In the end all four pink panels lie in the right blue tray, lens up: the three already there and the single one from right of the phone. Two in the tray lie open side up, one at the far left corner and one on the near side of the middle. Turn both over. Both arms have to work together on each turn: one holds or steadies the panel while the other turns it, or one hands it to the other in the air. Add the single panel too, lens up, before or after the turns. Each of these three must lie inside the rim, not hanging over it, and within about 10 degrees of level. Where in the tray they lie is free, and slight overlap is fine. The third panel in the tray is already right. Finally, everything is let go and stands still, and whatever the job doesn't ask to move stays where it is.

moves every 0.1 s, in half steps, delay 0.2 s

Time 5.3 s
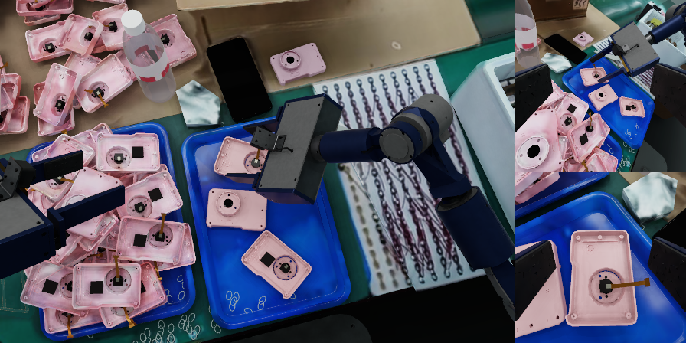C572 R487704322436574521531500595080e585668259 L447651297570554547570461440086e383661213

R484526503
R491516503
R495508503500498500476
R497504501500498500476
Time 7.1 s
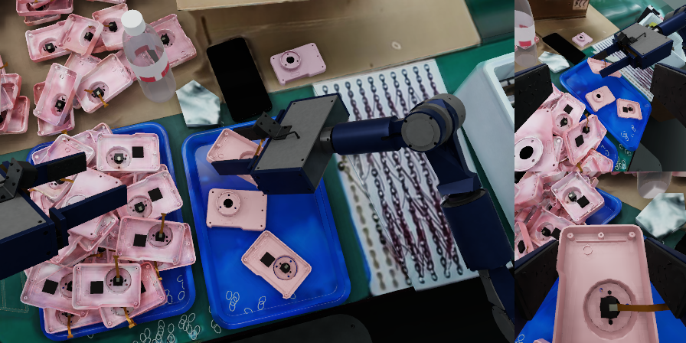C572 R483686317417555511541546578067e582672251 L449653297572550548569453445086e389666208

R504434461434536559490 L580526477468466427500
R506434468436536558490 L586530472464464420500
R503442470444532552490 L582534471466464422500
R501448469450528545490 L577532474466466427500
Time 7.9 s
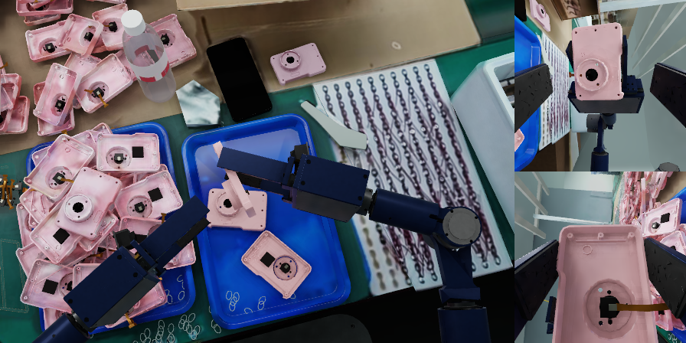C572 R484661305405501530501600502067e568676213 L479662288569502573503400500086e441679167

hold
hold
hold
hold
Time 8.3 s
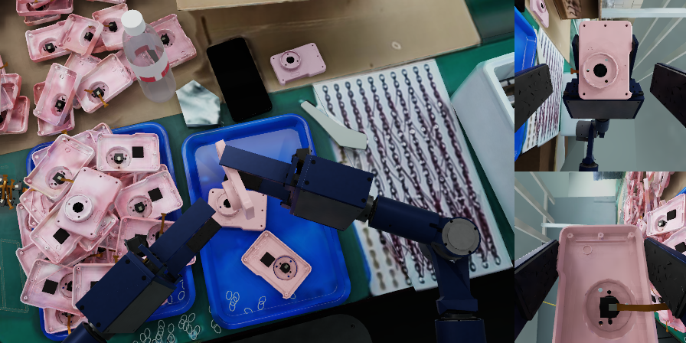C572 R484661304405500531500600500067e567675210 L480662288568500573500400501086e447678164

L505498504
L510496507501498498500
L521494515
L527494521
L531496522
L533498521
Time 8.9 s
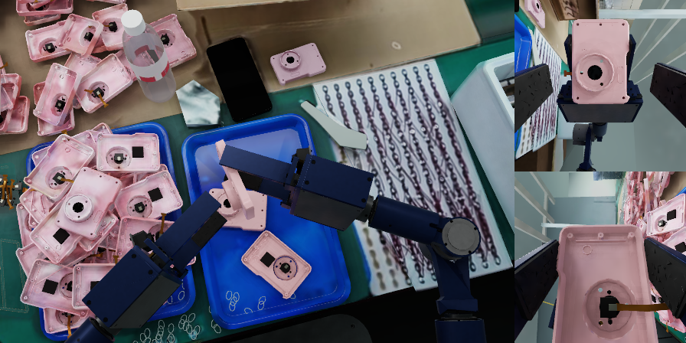C572 R484661304405500531500600500067e567675210 L484661291567500574499400501086e450677165

L526498517
L517498512
L509500505502498501470
L504500501502500501470
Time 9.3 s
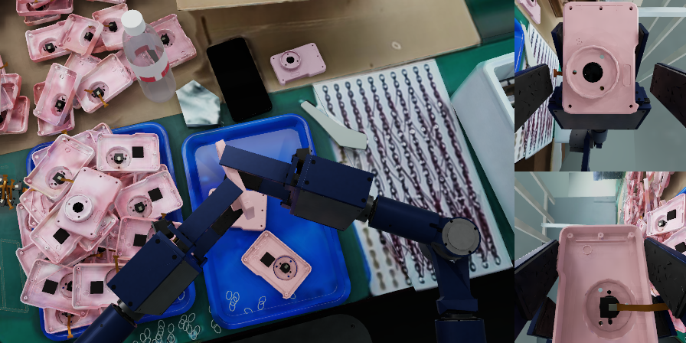C572 R484661304405500531500600500067e567675210 L489661294567500574498400501086e453676168

L502500501500500500489
L500500500500500500490
L500500500500500500490
L500498500500500500490
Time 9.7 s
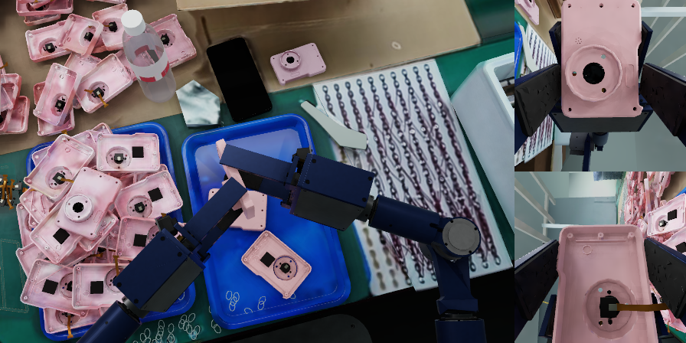C572 R484661304405500531500600500067e567675211 L490661295567499574499400500067e454675168

R500500500500500500520
R500500500500500500520
R504500499500500500507 L500500500
R507500498 L498500499
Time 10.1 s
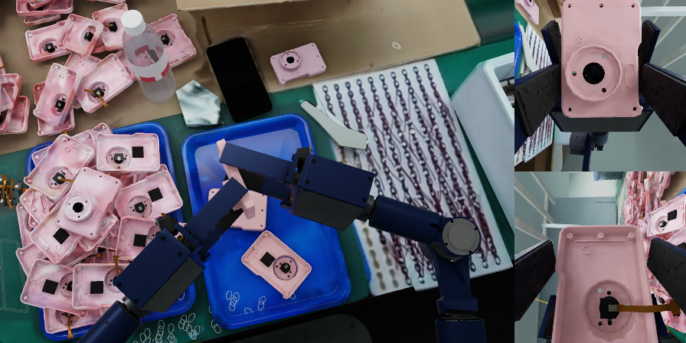C572 R484661304405500531500600500086e567675210 L490661295567499574499400500067e454675168

R525500493 L494502494
R543500488499500497500 L490502491
R573502495494500486500 L496516499499506516490
R596502502491500476500 L500530506498512533490
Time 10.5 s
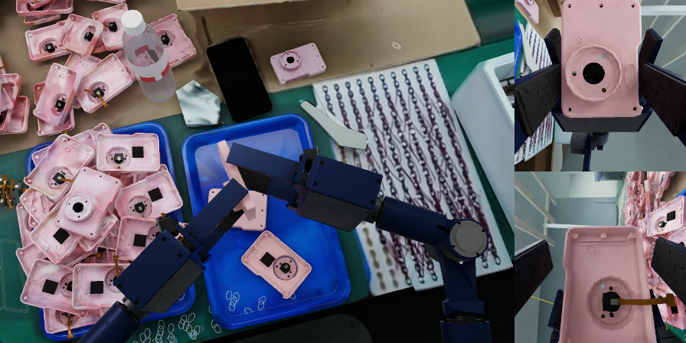C572 R489660303405500532500600500086e571677212 L489661294567499574499400500067e452676170

R605504514490500465500 L508546521499518552490
R606504522490500459500 L515560534498522566490
R603504526490500459500 L517568545498526579490
R599502526489500461500 L520574550496530587490
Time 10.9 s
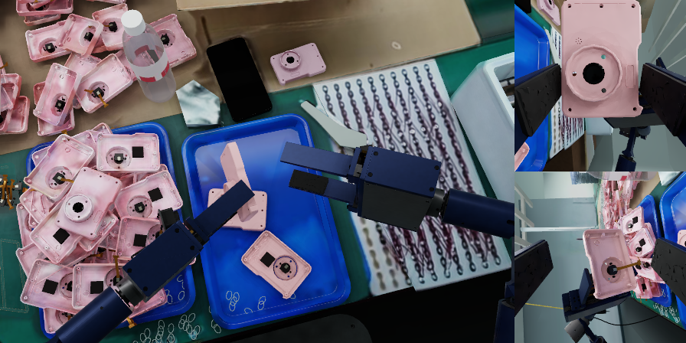C572 R511662305408526530524597490086e583680222 L491671297572526565535406500067e446676183

R577502522491500470500 L519574554497532591490
R555500517494500477500 L519574554499532592490
R529500509497500489500 L518570552499530584490
R507498504 L516564549498528579490
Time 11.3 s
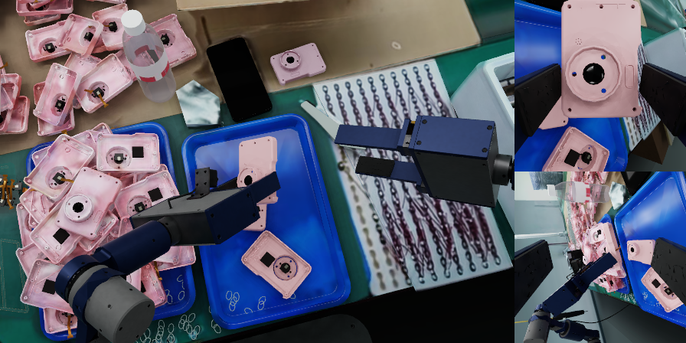C572 R528662309417548527546587484086e594679240 L497690307551572547585448487067e442669210

L513558540497522564490
L509550532499516550490
L508538521502510528490
L501536511500504513490
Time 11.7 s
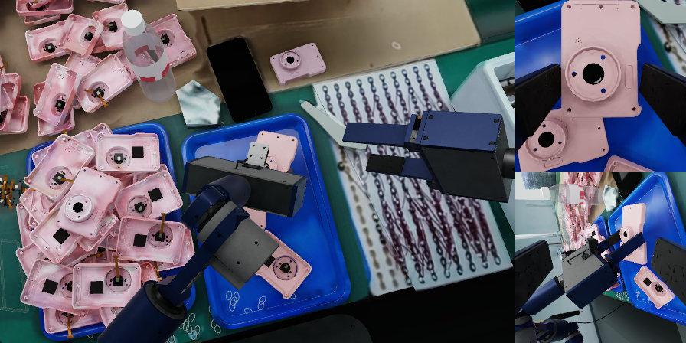C572 R529662310418550527547587485086e596678244 L500704315517591538596494472066e446656227

L501530504
L501524503
L500520500
L498514499
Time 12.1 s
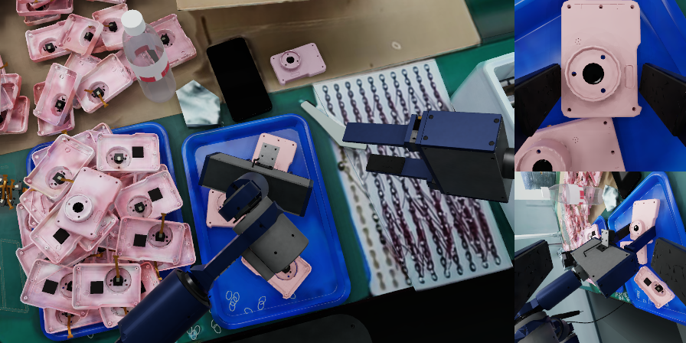C572 R529662310418550527547587484086e596678244 L500710317513591539595500469066e448652230

L500508500500500500514
L500504500500500500509
hold
hold
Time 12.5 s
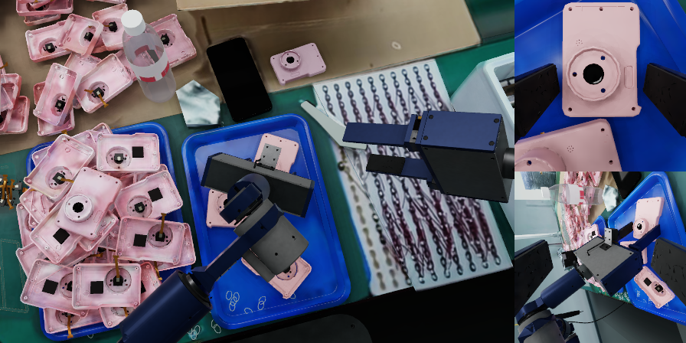C572 R529662310418550527547587484086e596678244 L501712317513591539595499469077e448652229

hold
hold
L500484500
L500470500
L501454496500506500500
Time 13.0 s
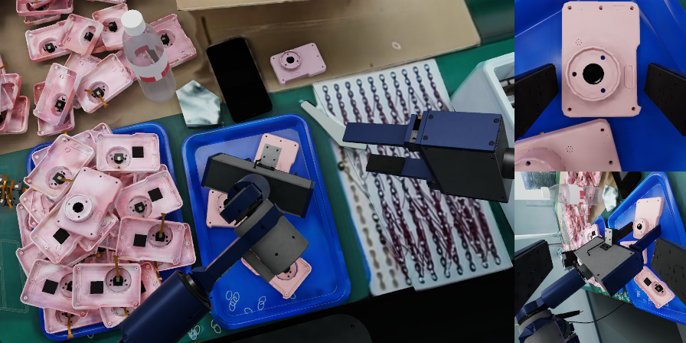C572 R529662310418550527547587484086e596678244 L500712316513592538595500469076e448652230

L500442494500512500500
L500456481500528500510
L503470470500544500510
L500484458499560502500
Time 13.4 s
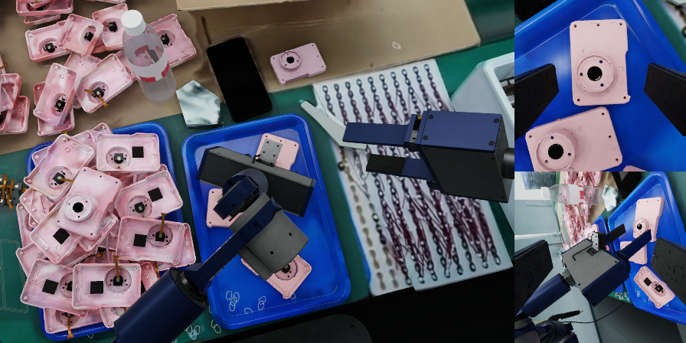C572 R529662310418550527547587484086e596678244 L501701314517591537591500458082e446652231

L501492450499572502500
L501494442497582501500
L503494436497588501500
L501490435499590502500e473482521
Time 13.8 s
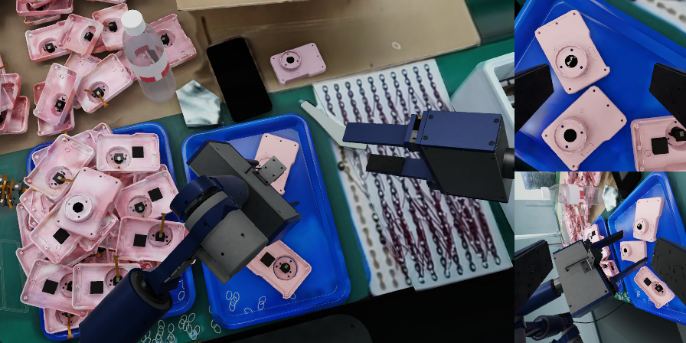C572 R529662310418550527547587484086e596678244 L502699303533592522555500417085e438653232

L501490435497592501500
L503490436497588501500
L502490440499584502500
L501496448499574502500
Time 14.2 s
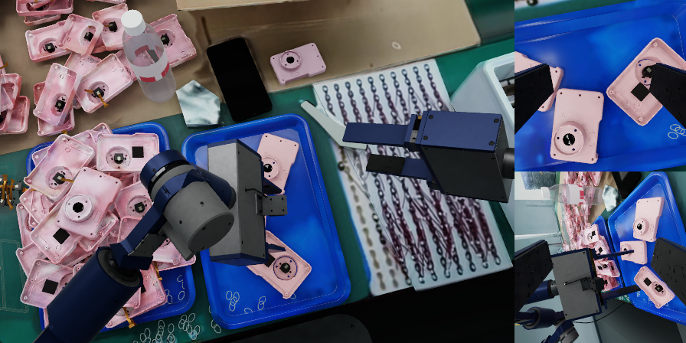C572 R529662310418550527547587484086e596678244 L502697289539592496488500401085e434648237

L502502453497566501500
L503506463500550500500
L506508473500534500500
L505512483500518500500
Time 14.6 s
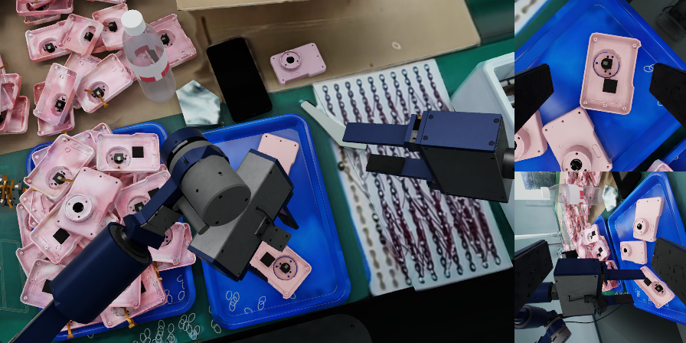C572 R529662310418550527547587484086e596678244 L503697279531592478442500419085e435642241

L502512492e515508492
L501506498e515506492
hold
hold
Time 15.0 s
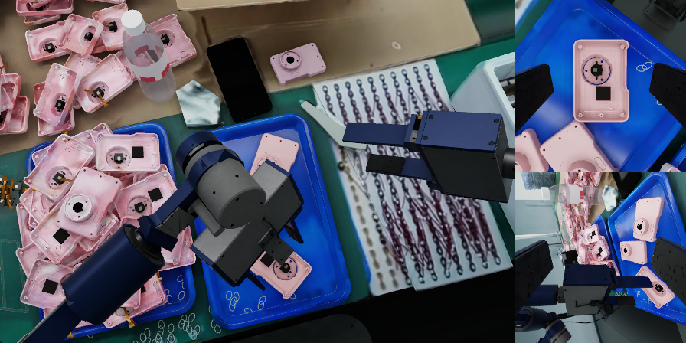C572 R529662310418550527547587484086e596678244 L503700276528593476436500423085e437642241

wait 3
L503506499
L507512498
L510524495
L511532493
L511536493
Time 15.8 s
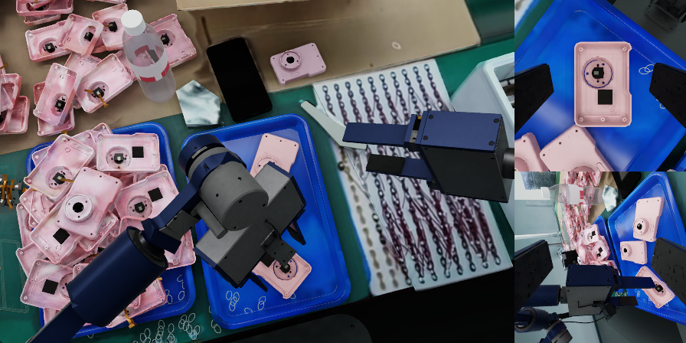C572 R529662310418550527547587484086e596678244 L504702276529593476436500424085e439643240

L511538493e519512487
L508528494e521510488
L506520495
L503512497499500502471
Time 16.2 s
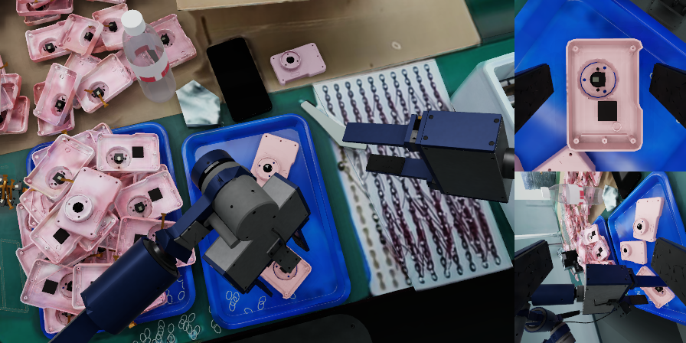C572 R529662310418550527547587484086e596678244 L506709274529593476435500424085e441645238

L503504499499502502471
L502500501500500500489
L500500500500500500490
L500500500500500500490
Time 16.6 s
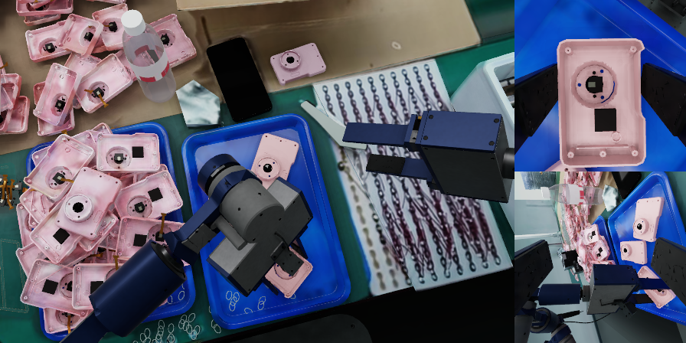C572 R529662310418550527547587484086e596678244 L507711274528593475435499424067e442646237

hold
L500488500
L500476500
R486500498494496506500 L496452505502500492490
R473502494488490511500 L495432509507498485490
R447504490480482523500 L487418521519494466490
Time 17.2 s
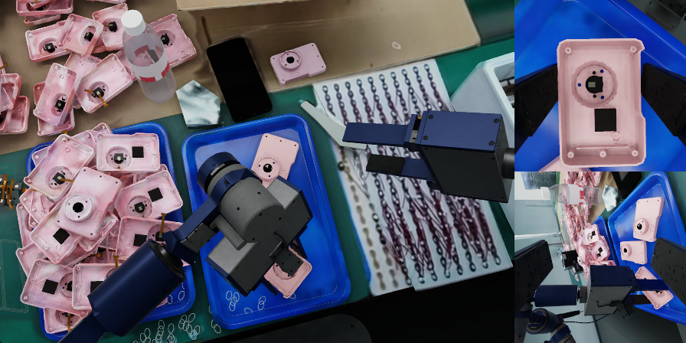C572 R529663310417549526546587482086e594678244 L507705274530592476435501424067e439648236

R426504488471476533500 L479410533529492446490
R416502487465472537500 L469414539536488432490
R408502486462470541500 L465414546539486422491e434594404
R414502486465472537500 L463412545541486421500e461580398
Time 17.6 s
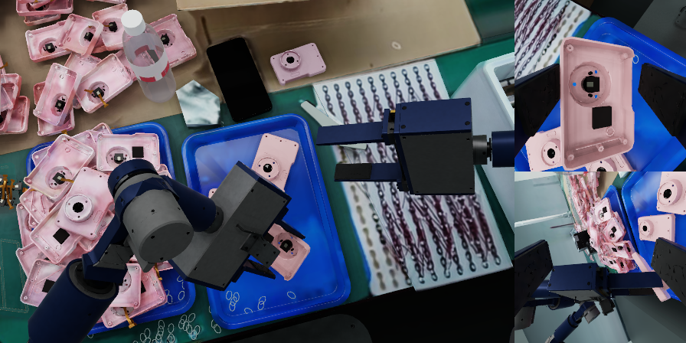C572 R514664307405532502530591471086e587676246 L504685281564577497448541425059e427659228

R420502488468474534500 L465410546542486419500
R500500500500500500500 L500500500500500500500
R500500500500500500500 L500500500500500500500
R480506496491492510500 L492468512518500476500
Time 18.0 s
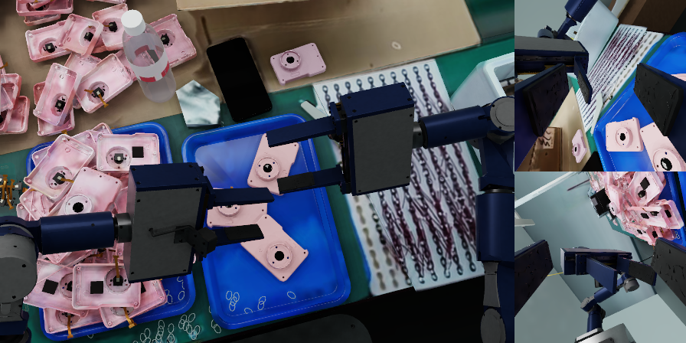C572 R502663305402514485519590460086e579673250 L499675287587548512473567431057e420672213

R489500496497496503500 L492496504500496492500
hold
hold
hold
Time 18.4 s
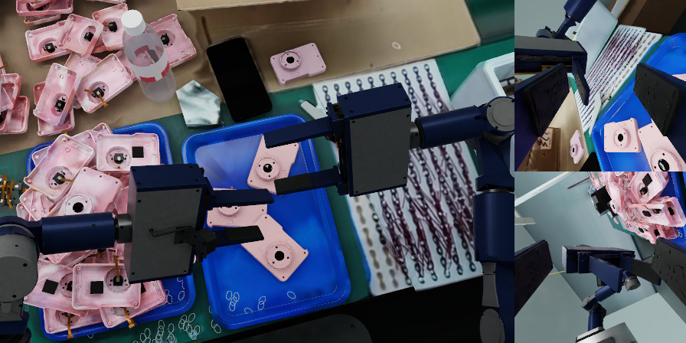C572 R500664305402509481517589457086e579672251 L498670289591538517480575437057e419672212

hold
R501506496506496494500 L479494500501500503529
R501514490513492485500 L456488499501500504529
R502528480527482473500 L420478500498500506509
R503540470539474462500 L393472500498500508500
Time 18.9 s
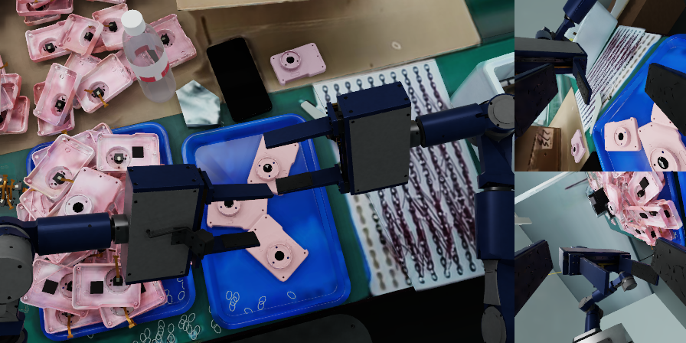C572 R500665304403515480522590461086e581671253 L494669289591539517479575437085e415671213

R503548463548466452500 L378470502499500510500
R506554462555462444500 L372468502498500512500
R508556461560460441500 L384468502499500510500
R507560458563458440500 L399470502500500508500
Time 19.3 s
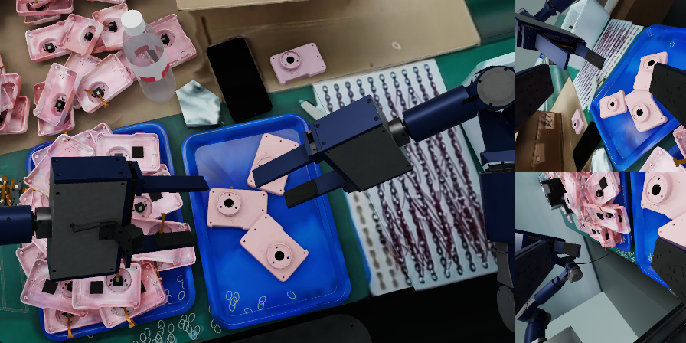C572 R500676296423556471558581503086e584667261 L468662289588545516474573436085e403666217

R506558460561460439500 L437484499500500506500
R506554462560460441500 L471492499
R504550466551466451500 L490498499
R504548472545470457500
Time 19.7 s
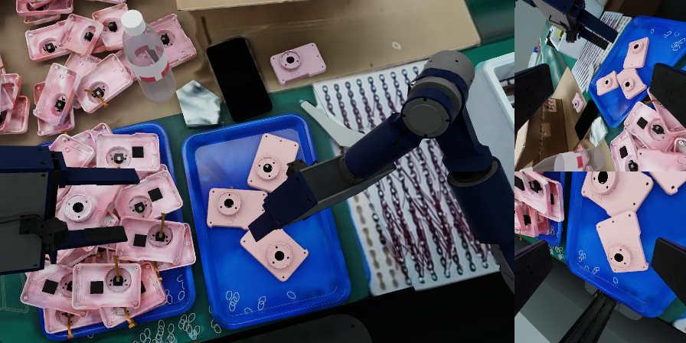C572 R503690287466593489577535554086e581659269 L454658289586549516471571436085e393661219

R502540482530480470500
R500532487519488481500
R500520494509494492500
R502512501
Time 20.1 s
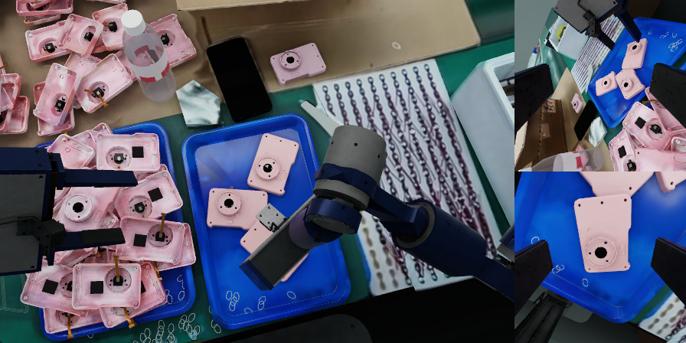C572 R503699283489599509571501571086e574656269 L454658289586549516471571436085e392661219

R500506500
hold
hold
hold
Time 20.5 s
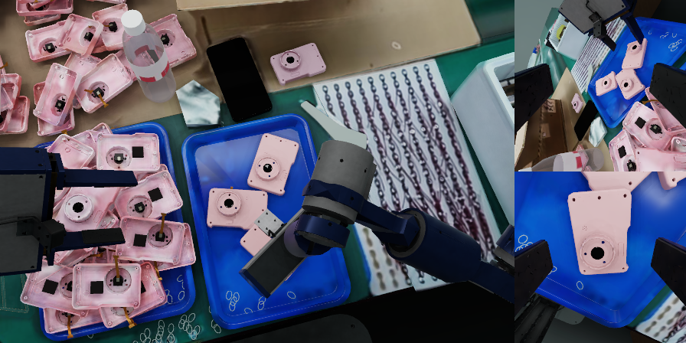C572 R503700282490599510570500571086e574656269 L454658289586549516471571436085e392661219

R503508499499496497500
R503518497499494497500
R503530497497494497500
R506540495497494497500
R506542495
R503540497
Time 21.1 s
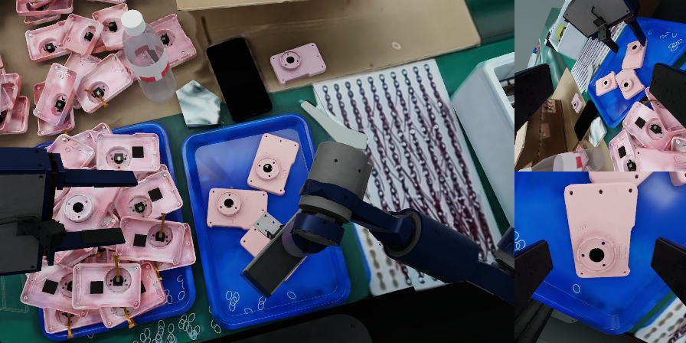C572 R504706281491599507567500574086e575657268 L454658289586549516471571436085e392661219

R501530498
R503520499
R503512499500500500470
R500506500500500500470
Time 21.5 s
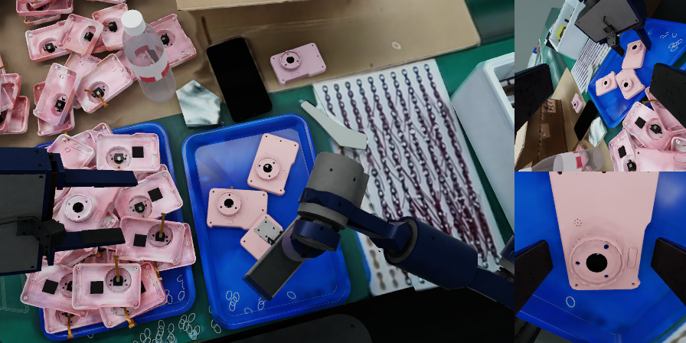C572 R504712281491599507567500574086e576659266 L454658289586549516471571436085e392661219

R500502500500498500490
R500500500500498500490
R500500500500500500490
hold
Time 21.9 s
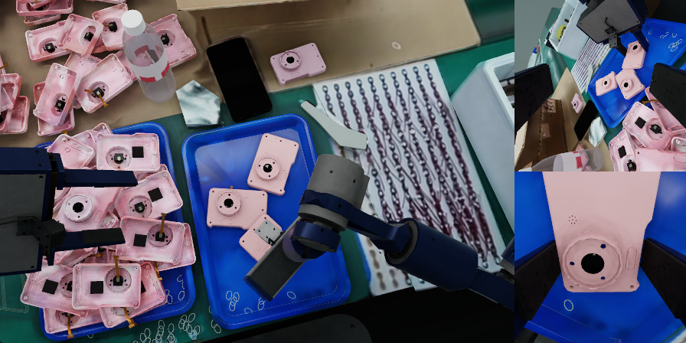C572 R504713281491599507567500575067e577660266 L454658289586549516471571436085e392661219

R500488500 L503500503490498497500
R500474500 L507500504481494494500
R497454501496500505490 L515500507466490487500
R492436504496500513490 L522500509453486481500
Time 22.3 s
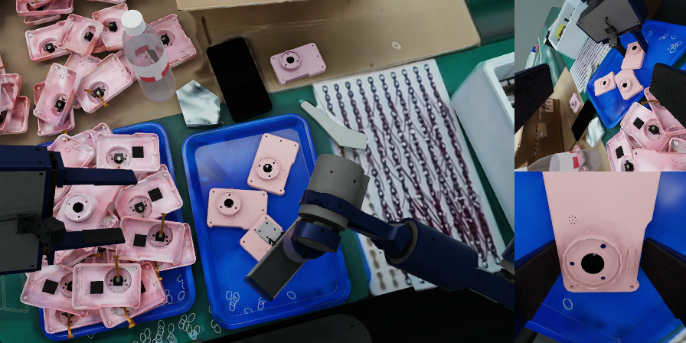C572 R505711281492599507566500575067e578660267 L454659290586549514473567431085e393660220

R484424510489500536490 L530500511439482475500
R478420516481500555490 L533500515430478470500
R473424521476500570490 L536500518424476468500
R468426523470500583490 L539500516418476466500
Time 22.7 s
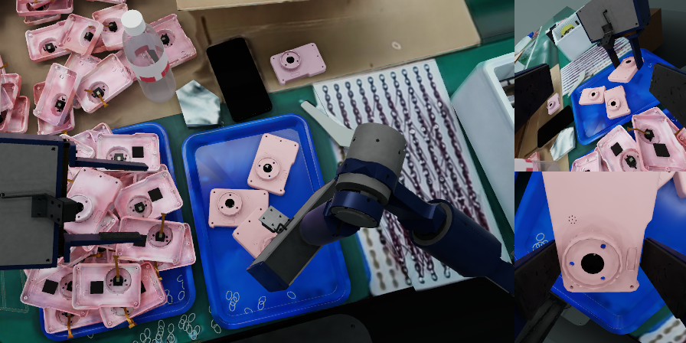C572 R501695283467594498563524574067e584661266 L460659292593537507495532405085e398660223

R468424528469500587490 L540500519416476466500
R468420528468500590490 L540500519416476466500
R471426525468500584490 L538500518420476467500
R473432521468500576490 L536502518423476470500
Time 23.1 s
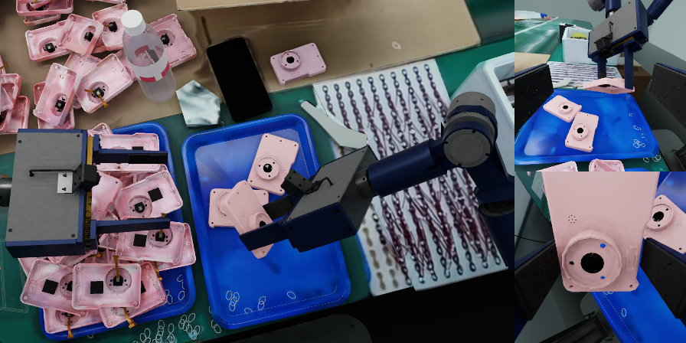C572 R493677288417551479528571564067e595670257 L468659296598516509514467406085e405663222

R478444518475500559490 L533502515433480473500
R483458514482500545490 L527504513441482475500
R490478505490500524490 L520502510455486482500
R496492501496500507490 L515502507469490486500
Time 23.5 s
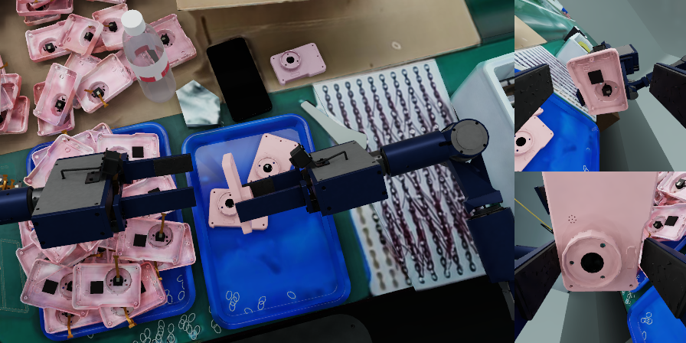C572 R488665293403504475491586550067e591675249 L475659300598502520514421440085e414668217

L508502502483496493500
hold
hold
hold
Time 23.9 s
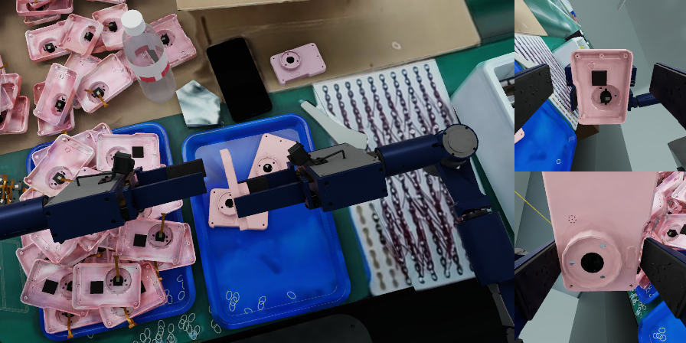C572 R487665293403501475488587548067e589675247 L477659300597499524511412453085e418670214

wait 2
L506498502500498500500
L510498503
L519498506499498502500
L529500507
L535498509
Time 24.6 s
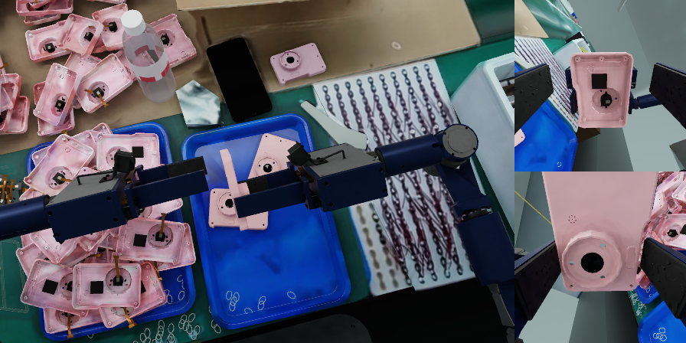C572 R487665293403501475488587548067e589675247 L479659301597500525512413453085e419670214

L537500509
L527500506
L520500504
L511500504500500500471
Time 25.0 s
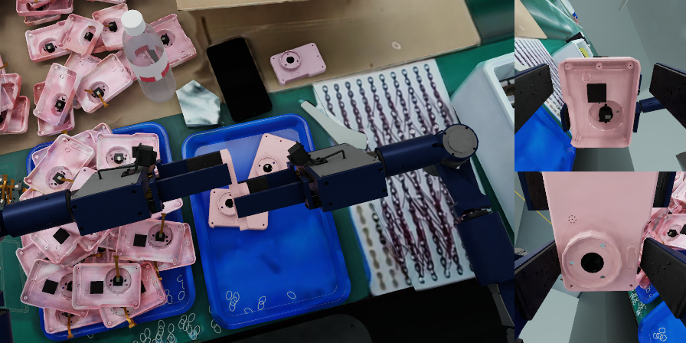C572 R487665293403501475488587548067e589675247 L486658303597500525513413452085e423670214

L504500501500500500471
L502500501500500500489
L500500500500500500490
L500498500500500500490
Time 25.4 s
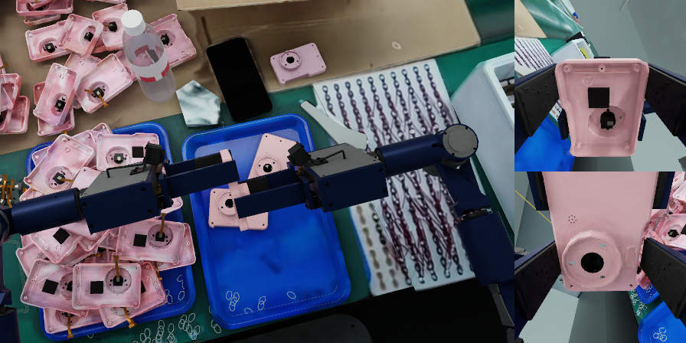C572 R488664293403500474488587548067e589675247 L488659303597500526513413453067e424670214

L500500500500500500490
R502500501500500500520
R502500501500500500520
R504500501500500500507
R506500502 L498500499
R527500508 L492500498
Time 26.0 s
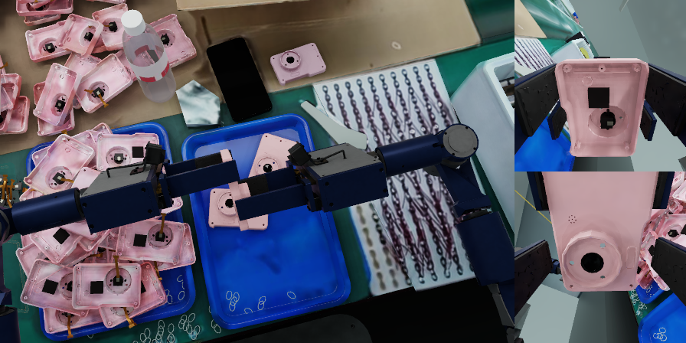C572 R488664293403500474488587548086e589675248 L488659303597500526513413453067e424670214

R545500512501500498500 L487502496499498502490
R571500522504500487500 L489520488494498519490
R592500533508500475500 L493536481487496534490
R601500540511500466500 L499556475481494553490
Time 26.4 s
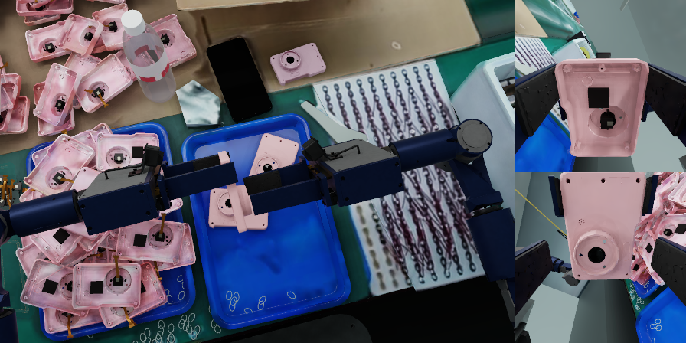C572 R497664295404504474491587548086e595674251 L486661302596507526518413455066e423670214

R599500539511500459500 L508572467474492569490
R594500540511500459500 L509586465471490581490
R593500539512500460500 L512590460471492587490
R572498531509500469500 L512586462470492589490
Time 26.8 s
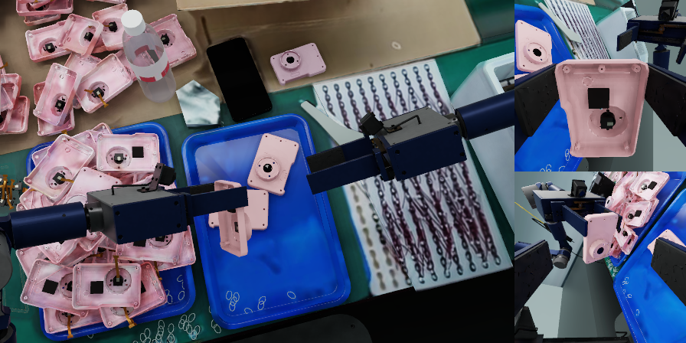C572 R518664303409532475514583555086e609667261 L488676295579556524561425474066e423669217

R552498522507500477500 L514582460471492587490
R526498512504500489500 L511578464472492577490
R507500504 L514570469477494568490
L508560480483496547490
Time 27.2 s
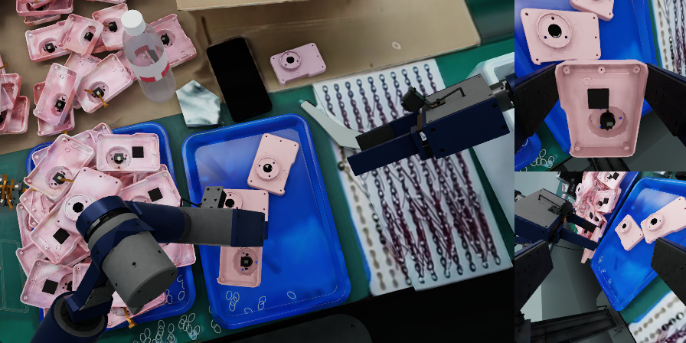C572 R529663309416549478529575559086e617660268 L490695286527596509596474491067e433658228

L507554483489498530490
L502546492495498515490
L503534499e520510483
L500524500e519512481
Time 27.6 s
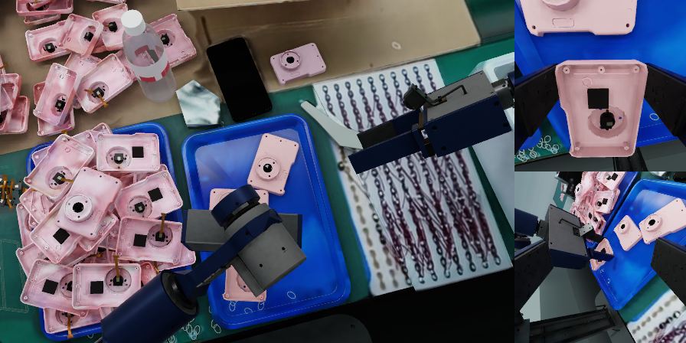C572 R529663309416549478529575559086e617660269 L492708282500600500600500494067e445651232

L499518497
L501510498500500500514
L500506500500500500509
hold
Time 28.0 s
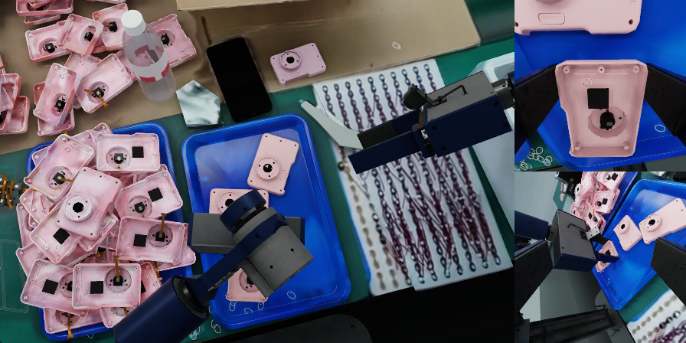C572 R529663309416549478529575559086e617660269 L492711283500600501600500495074e447652230

Le510500495
Le510500495
hold
hold
